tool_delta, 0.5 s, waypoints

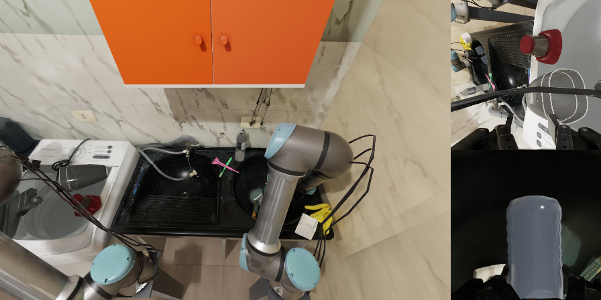R 310 1035 506, 8 94 -32, -96 -1 -27, 66. L -833 677 499, 74 62 26, -65 76 3, 50. Camera 971, 1 75 67, 100 -2 0

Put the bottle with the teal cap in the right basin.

R471493561500494504460 L500500500500500500499
